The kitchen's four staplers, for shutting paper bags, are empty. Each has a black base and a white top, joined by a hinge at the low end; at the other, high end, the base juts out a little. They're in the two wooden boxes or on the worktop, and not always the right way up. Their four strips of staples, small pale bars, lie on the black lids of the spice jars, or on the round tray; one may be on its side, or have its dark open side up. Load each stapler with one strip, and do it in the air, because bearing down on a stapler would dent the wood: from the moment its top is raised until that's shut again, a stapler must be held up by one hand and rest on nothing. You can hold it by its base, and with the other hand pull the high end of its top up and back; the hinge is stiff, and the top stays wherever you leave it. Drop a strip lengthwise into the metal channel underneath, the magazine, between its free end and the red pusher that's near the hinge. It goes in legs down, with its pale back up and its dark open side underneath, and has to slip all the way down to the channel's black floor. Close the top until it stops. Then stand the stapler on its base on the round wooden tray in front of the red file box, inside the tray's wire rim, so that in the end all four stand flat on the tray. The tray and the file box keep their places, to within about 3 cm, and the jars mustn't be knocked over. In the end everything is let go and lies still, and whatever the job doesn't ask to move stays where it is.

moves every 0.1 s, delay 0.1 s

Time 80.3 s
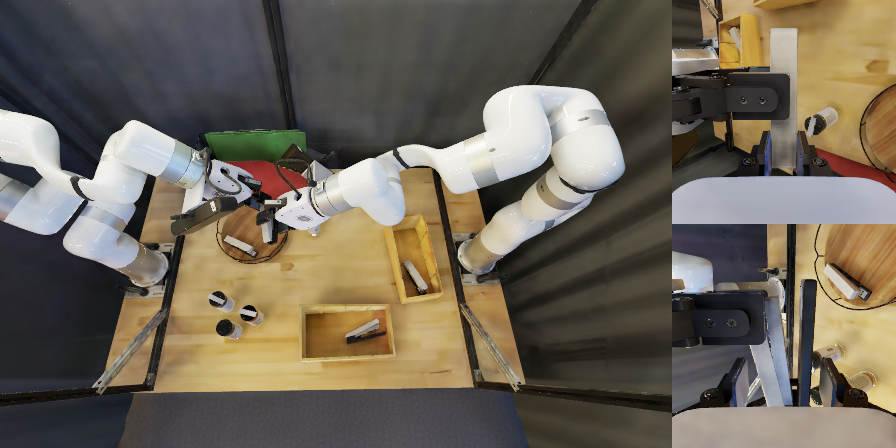C565 R460665326421561497439421498062e606601332 L458661338561579503579439503021e313610337

hold
hold
hold
R506496501
R508493501
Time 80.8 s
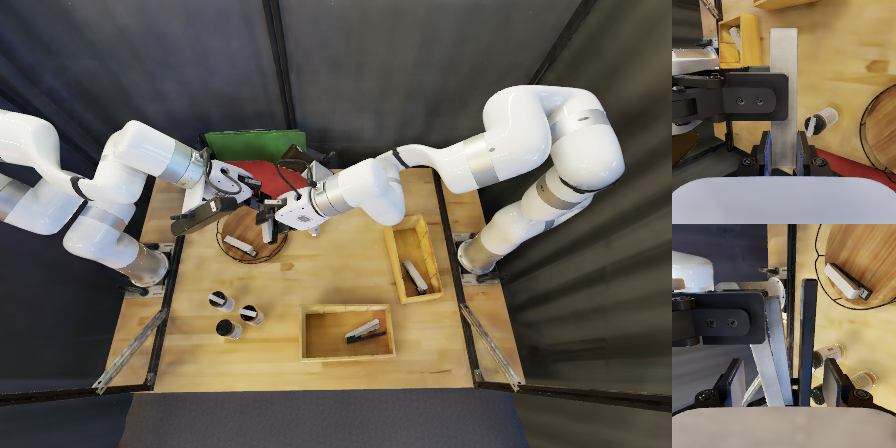C565 R460665326421562496438421498062e608601330 L458661338561579503579439503021e313610337

R513488502
R527478507502501500500
R537468507
R525478514512493500500 L499502500502505501490
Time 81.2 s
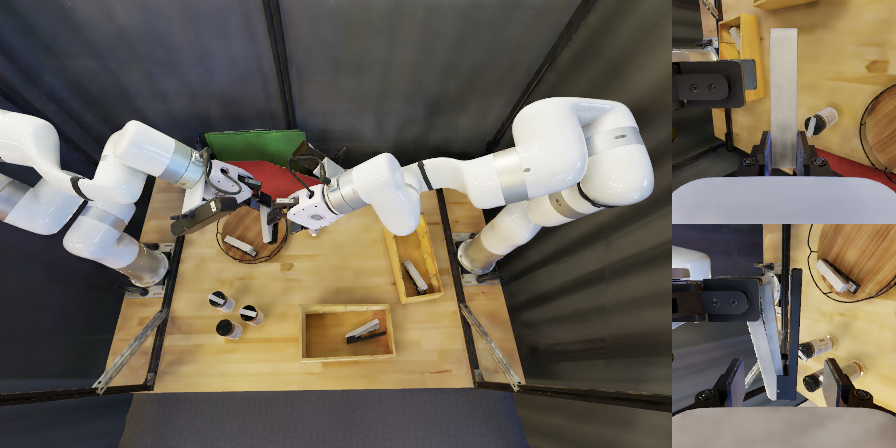C565 R471657324422562495438422496062e617601322 L458661338561579503579439503021e313610338

R512497518521486499500 L498503501505510503490
R502511516521485497500 L496503503508515505490
R497515512522485496500 L495502503510519506490
R495517511521485497500 L495503504510519506490
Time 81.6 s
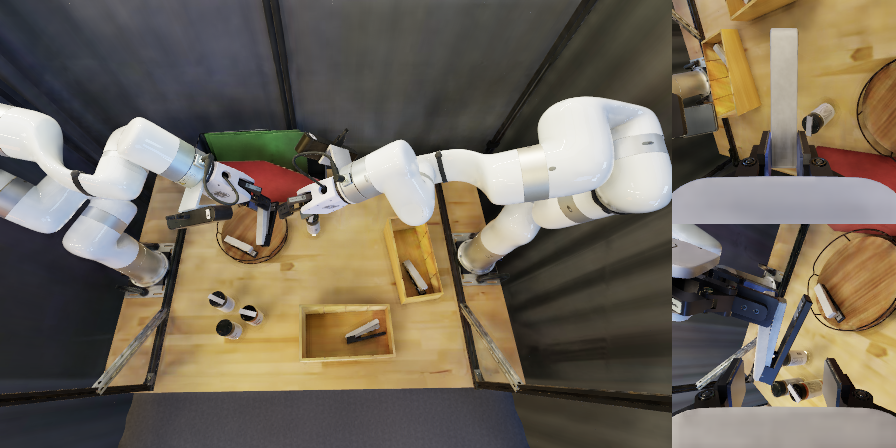C565 R473659331425566500441433455062e621601321 L456663338555584500581447476021e314610342

R495517510521484497500 L496503505510519506490
R496518511521484496500 L496503504510519507490
R495517511521484496500 L496503504511519507490
R495517510521485497500 L496503504511520506490
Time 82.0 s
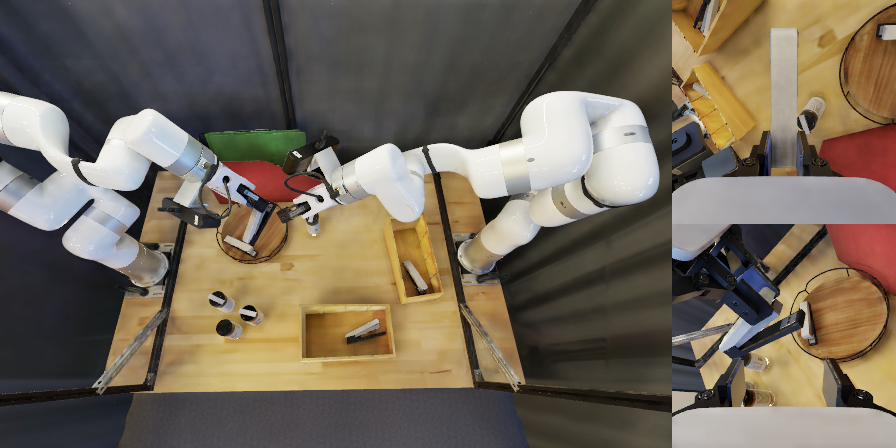C565 R471666336428569504455457422062e616601324 L454665339545589499573462443021e317610346

R495517510520485497500 L495504504511520506490
R496518508520484496495 L495504504511519507490
R495516509520485496495 L495504503511519507490
R495515508519486497500 L496504504511520507490
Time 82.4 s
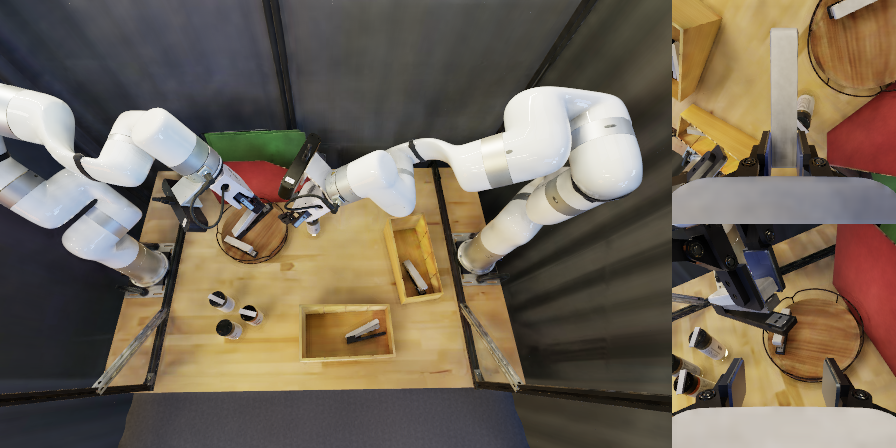C565 R469673340430571510475488404059e611601328 L451667340536593503553482417021e321609349

R495514507517486498500 L496505504511520507490
R497513505515488498500 L496504504511519507490
R497510504512491498500 L495504503511519507490
R497506502509493498500 L496504503511520507490
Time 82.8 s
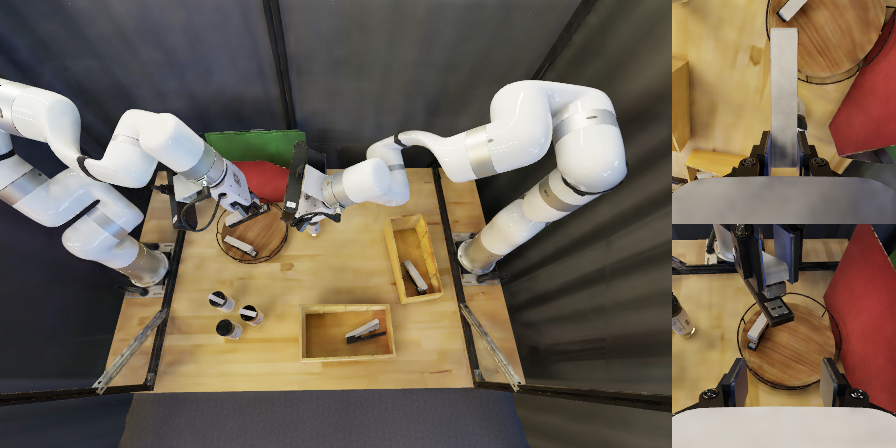C565 R468678343430570514493513401058e607601332 L449669342527596510525503403021e325608350

R498504502506495499500 L496505502511520507490
R499502501503498500500 L510501501508515505490
L524497500506512504490
L531495501504505502490
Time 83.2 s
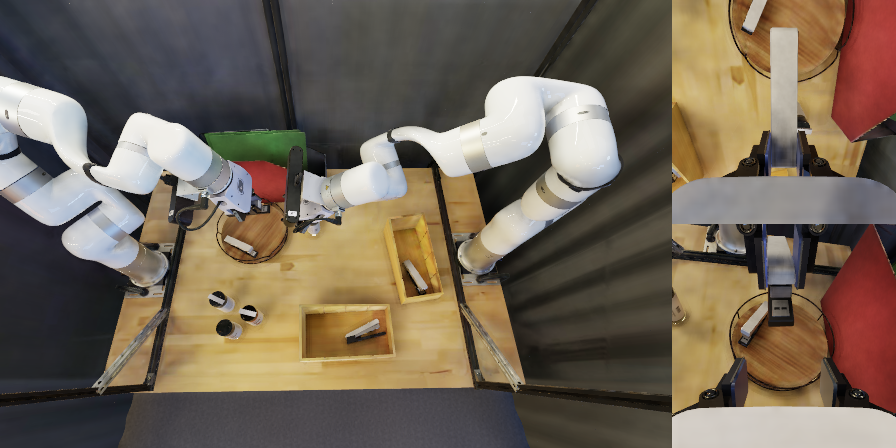C565 R467679344430570515498519402058e606601334 L453669342522596516498517401021e332606348

L533494500
L528495501
L523496502
R500500500500500500460 L513498502
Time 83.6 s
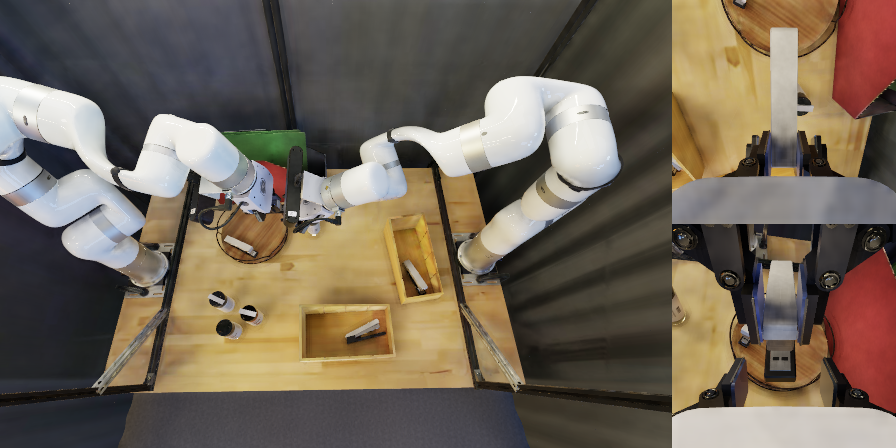C565 R467679344430570515498519402058e606601335 L464667341522596517498518402021e342602343

R500500500500500500460 L504499502
R500500500500500500460
R500500500500500500473
R500500500500500500479
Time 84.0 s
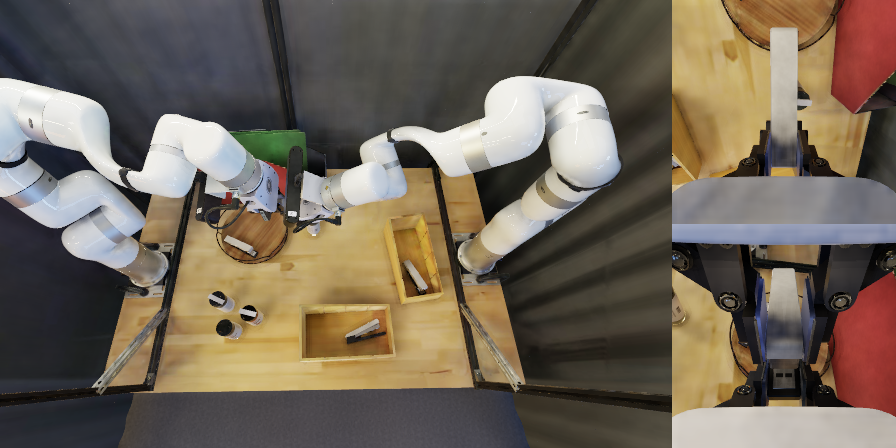C565 R467679344430570515498519402023e606601335 L465667342522596517498518402021e343602342

R500500500500500500479
R500500500500500500479
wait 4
L494492499500501496508
L488484497500502491500
L481481496499503488500
L477482495499504487500
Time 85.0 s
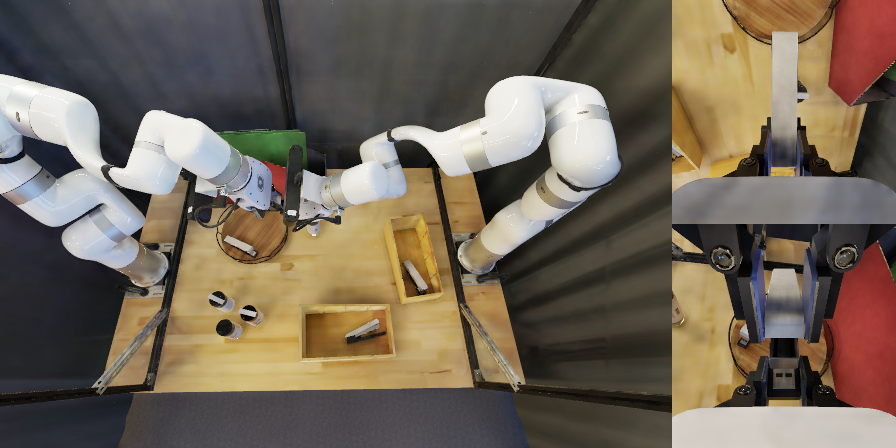C565 R467679344430569515497519402023e606601335 L462662341533593517498519402021e334606348

L474485495499504487500
L472488496499503487500
L471493497499503487500
L470496497499503487500
